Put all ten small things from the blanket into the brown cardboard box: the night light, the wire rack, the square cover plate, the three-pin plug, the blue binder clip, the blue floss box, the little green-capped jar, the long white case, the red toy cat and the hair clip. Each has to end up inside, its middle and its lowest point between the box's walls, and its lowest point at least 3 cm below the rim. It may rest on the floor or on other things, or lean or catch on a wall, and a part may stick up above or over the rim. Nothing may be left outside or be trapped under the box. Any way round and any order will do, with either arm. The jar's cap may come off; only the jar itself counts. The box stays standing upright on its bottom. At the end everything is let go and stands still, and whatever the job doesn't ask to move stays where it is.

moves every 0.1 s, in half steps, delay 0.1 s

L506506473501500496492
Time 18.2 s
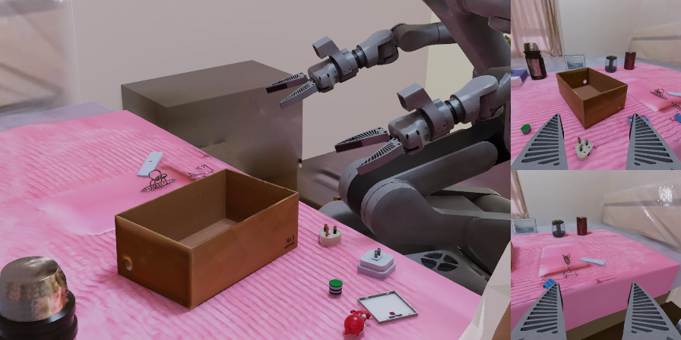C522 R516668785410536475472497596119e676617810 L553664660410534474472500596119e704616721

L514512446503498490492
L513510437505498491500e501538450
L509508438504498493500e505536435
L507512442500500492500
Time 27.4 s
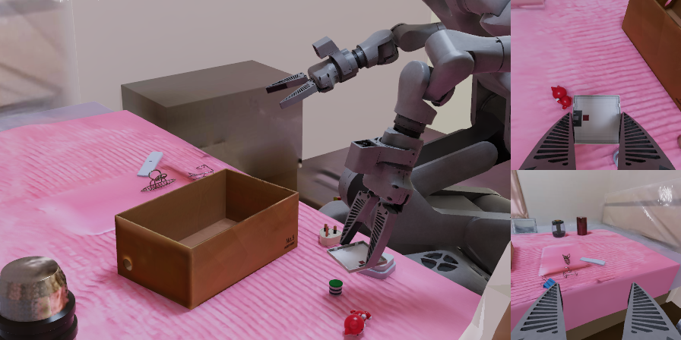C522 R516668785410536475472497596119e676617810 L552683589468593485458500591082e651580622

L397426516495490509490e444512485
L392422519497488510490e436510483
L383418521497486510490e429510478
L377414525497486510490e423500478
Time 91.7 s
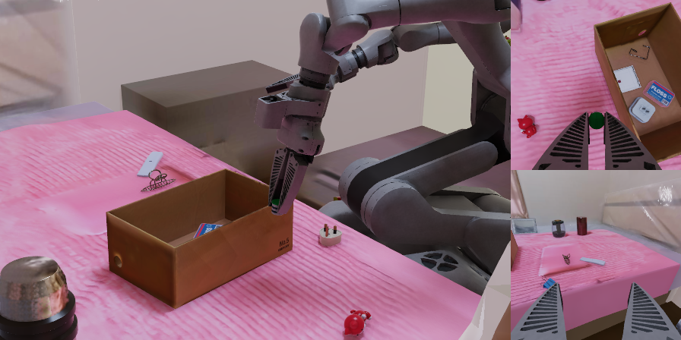C522 R516668785410536475472497596119e676617810 L513666606475596487453500588026e608555623

L439482523496494505490
L438486525496494505490
L438490525496494505490e448480532
L437496527497494503490e445482537
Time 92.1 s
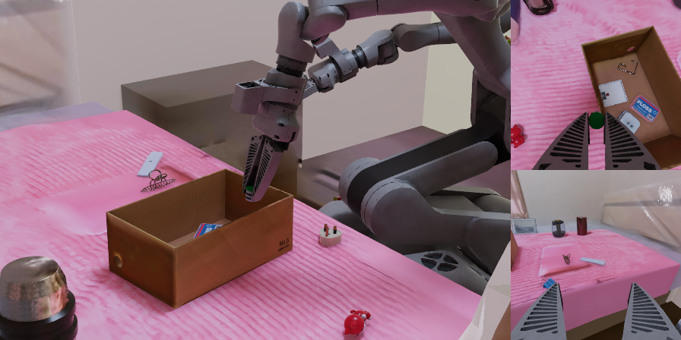C522 R516668785410536475472497596119e676617810 L501663611473595484450500586026e600552627

L427488526496496505490
L431500527496496505490
L437510527497496503490
L439518527497496503490
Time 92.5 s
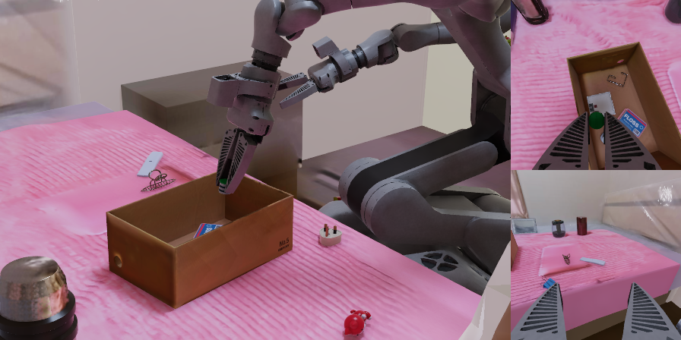C522 R516668785410536475472497596119e676617810 L487661616470593481447500585026e589551634

L439524527497496503490
L444536527497496503490
L446542525498496501490
L453552523
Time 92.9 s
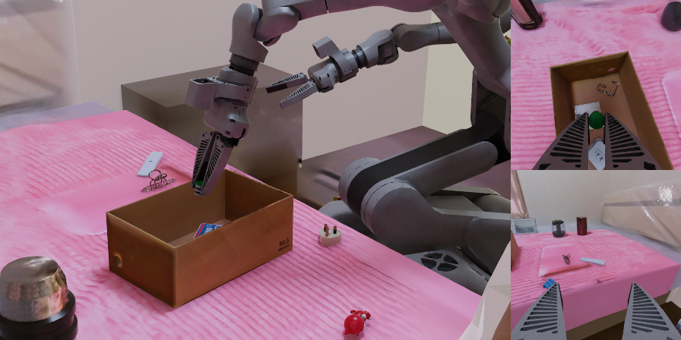C522 R516668785410536475472497596119e676617810 L475665621468592478444500583026e579554641

L458560523
L469568518
L475572513
L479574508
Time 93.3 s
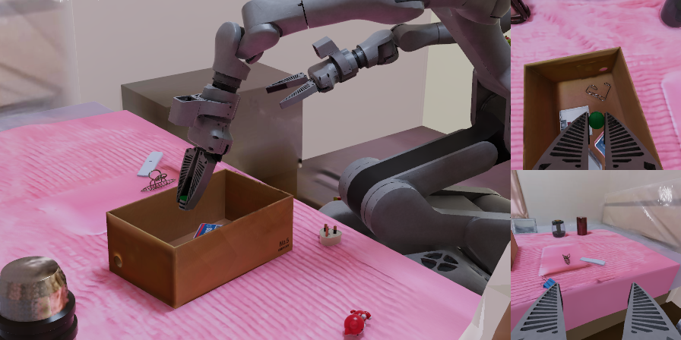C522 R516668785410536475472497596119e676617810 L467676625468592478444500583026e570562649

L481574507e475558520
L486570504e481554513
L502572501
L501556502
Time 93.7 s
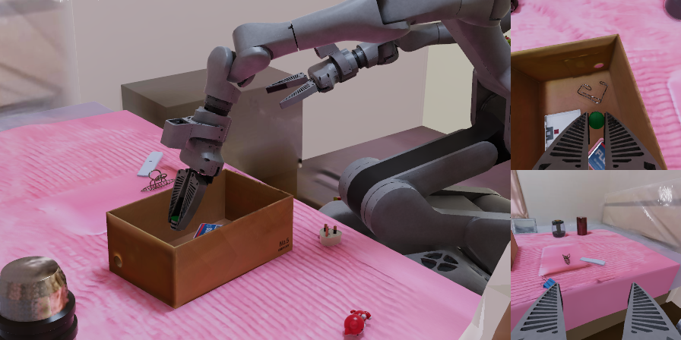C522 R516668785410536475472497596119e676617810 L463688627468592478444500583026e565572653

L499532502
L501526498
L501526496
L503528497e498514499
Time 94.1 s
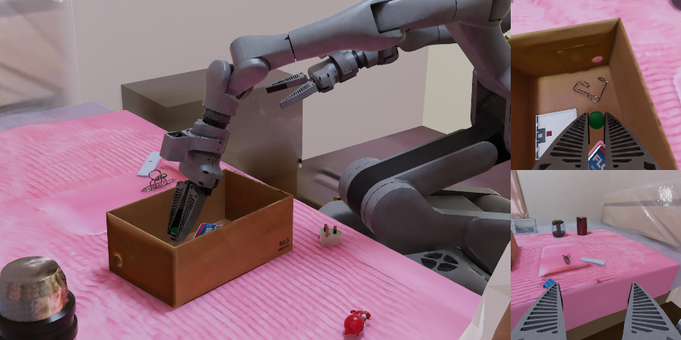C522 R516668785410536475472497596119e676617810 L462694627468592478444500583026e563577656

L504526495
L507524496
L505518497
L501516496
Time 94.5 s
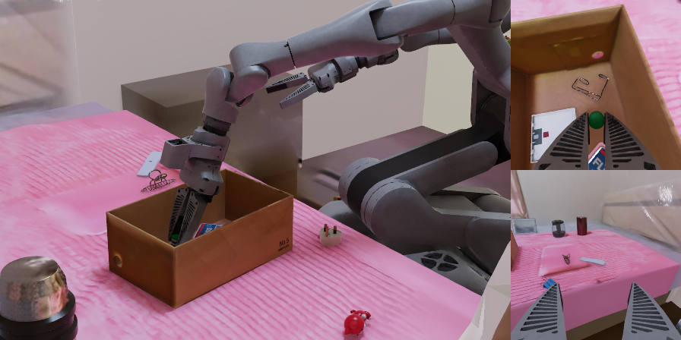C522 R516668785410536475472497596119e676617810 L463698627468592478444500583026e562580657

L499516496
L501516496
L503514497
L506510495
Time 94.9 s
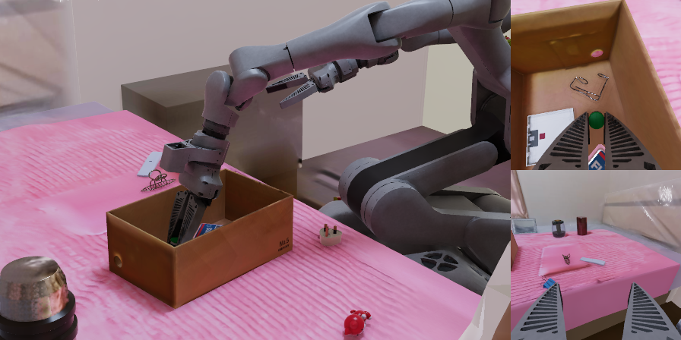C522 R516668785410536475472497596119e676617810 L462700628468592478444500583026e561581658

L506506495e502496494
L504504493
L501502490
L500502492
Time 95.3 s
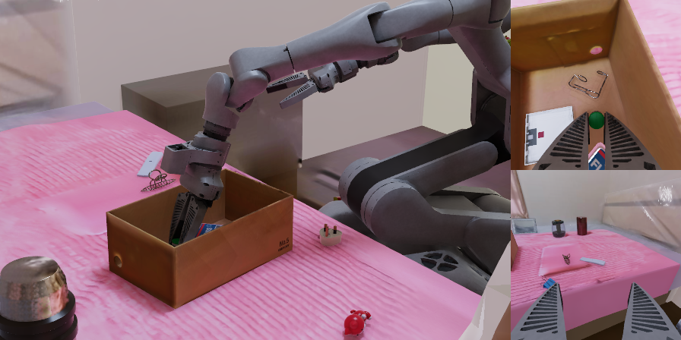C522 R516668785410536475472497596119e676617810 L463701628468592479444500583026e561582658

L501502496
hold
hold
hold
